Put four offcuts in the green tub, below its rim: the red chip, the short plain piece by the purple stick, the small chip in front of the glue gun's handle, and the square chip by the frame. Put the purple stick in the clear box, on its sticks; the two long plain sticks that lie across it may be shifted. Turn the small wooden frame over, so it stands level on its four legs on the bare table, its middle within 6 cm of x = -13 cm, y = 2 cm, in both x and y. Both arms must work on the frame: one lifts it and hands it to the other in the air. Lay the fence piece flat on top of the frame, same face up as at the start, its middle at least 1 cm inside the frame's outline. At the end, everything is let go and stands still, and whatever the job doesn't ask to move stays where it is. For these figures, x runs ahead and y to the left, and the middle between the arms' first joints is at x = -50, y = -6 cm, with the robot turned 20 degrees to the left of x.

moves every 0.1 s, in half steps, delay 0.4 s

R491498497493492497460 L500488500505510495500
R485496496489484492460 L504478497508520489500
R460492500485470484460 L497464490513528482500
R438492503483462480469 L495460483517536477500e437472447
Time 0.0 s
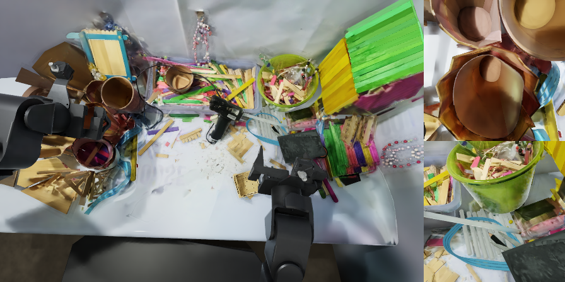C574 R543620278514537592599499485099e538631162 L429620296506595531599499484100e361576244

R417494511483460480485 L490460477517538477487e434466439
R411500514481460481500 L485458478521538481487
R415502513479460481500 L491470469517536477494
R427506513479460481500 L490476463517536479500
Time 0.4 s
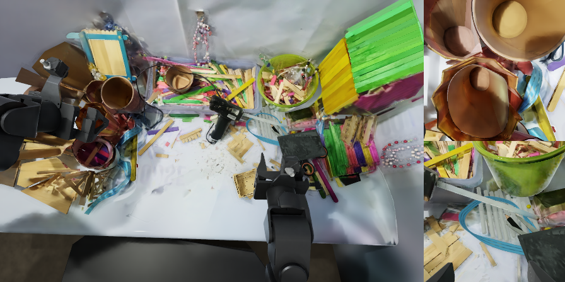C574 R534624277500551586599490506038e543630165 L431614295526589537592489462100e355574238

R435514514479460481500 L488478459517536479500
R437520514477462479500 L485482458517536479500
R433520514475462480500 L481490456515536481500
R431518514475462482500 L477494457515534481500
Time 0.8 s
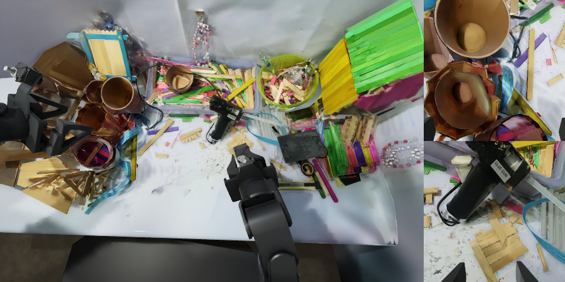C574 R515624277483565574591481538033e549628176 L431606290552576539573484434086e343567226

R430520517475462482500 L478494461515532480500
R423520516475462484500e505458602 L476498461516534483500
R413518515476462486500e499450611 L478496463517534481500
R423520514475460480500 L478494463517532481500
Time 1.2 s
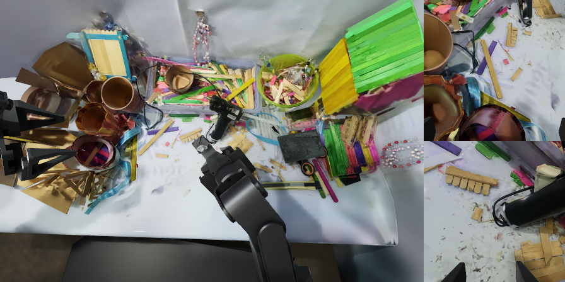C574 R503628277476579556574478563033e552624190 L432602280573561530548484414086e337561217

R415526515473462480500 L478494463515532481500
R393528516473462482500e463414631 L482490462517534479500
R420530516476460477500 L486498488509516491500
R446532514477464479500 L495502507
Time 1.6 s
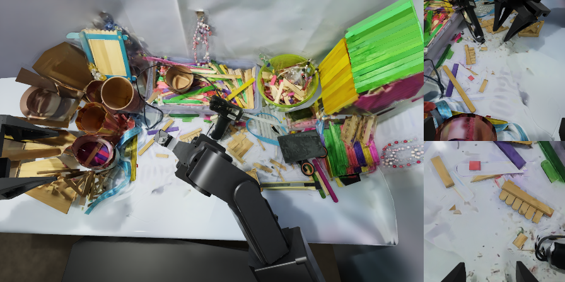C574 R489631278474591533550484585033e552615210 L430598269589544513518492402086e335558213

R471542510484482486500e473444559 L503502506
R490548512495498493500e491464532 L503500504
R501538506 L503500504
R503530504 L503500504
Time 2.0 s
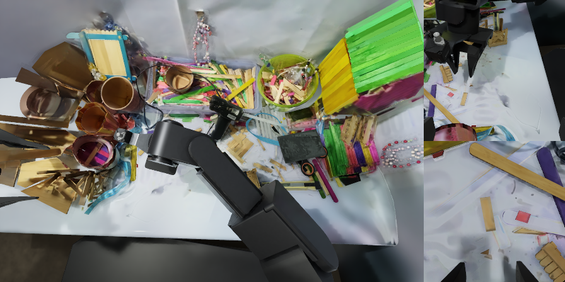C574 R471636279479597508521496598033e546601231 L427597262594535499499500400086e334558211

R501516506e503474518
R503514504e507466521
R512502512503500493500
R519500515
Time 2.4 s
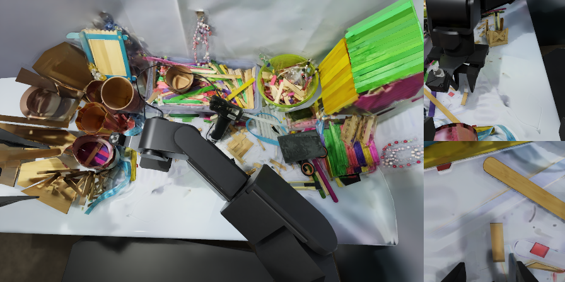C574 R468643280482598502515501599033e543595238 L427597262594535499499500400086e334558211

R513504508
R513504508
R513504508
R511502506
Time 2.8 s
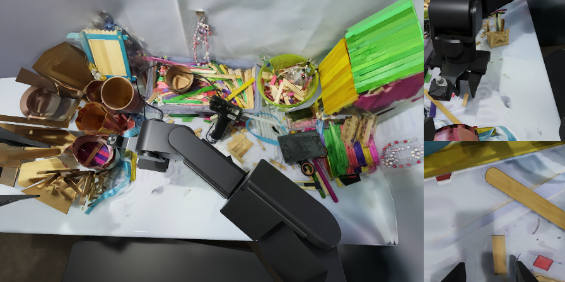C574 R466645279483598502514500599033e542592241 L427597263594535499499500400086e334559211

R507500505
hold
hold
hold
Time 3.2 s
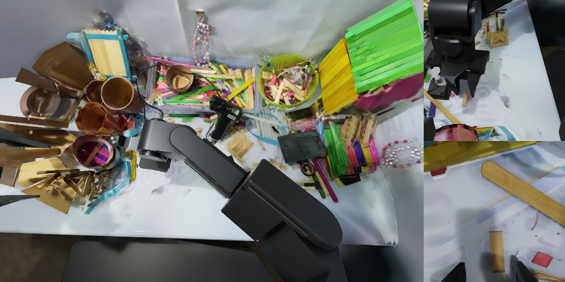C574 R467645280484599502516500599033e543591241 L427597263594535499499500400086e334559211

R500506502500498500500
R498516502500494500500
R496524503500494500500
R494524501500494500500e490480516
R490522500500494498500e489478518
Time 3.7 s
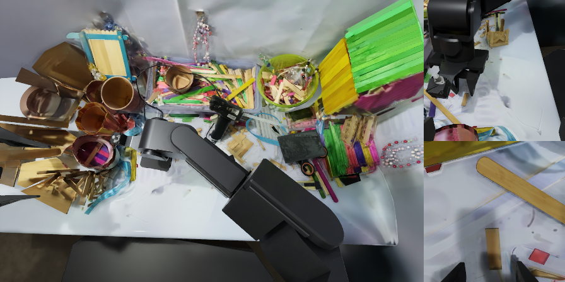C574 R467645280483599502515500599033e543591241 L427597263594535499499500400086e334559211

R494516501501492496500
R488516502502494500500
R491518497
R493518497
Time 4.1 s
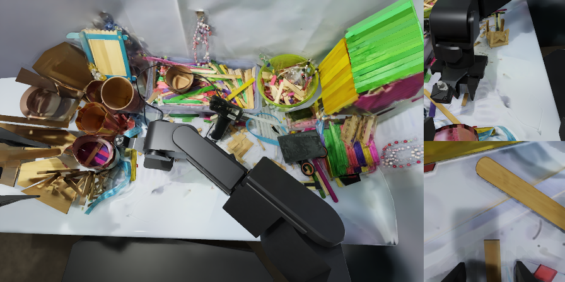C574 R468650281483599501511501599033e543589242 L427597263594535499499500400086e334559211

R493516497498500498495
R493514497498500498495
R493514495498500498494
R493514493498500498494
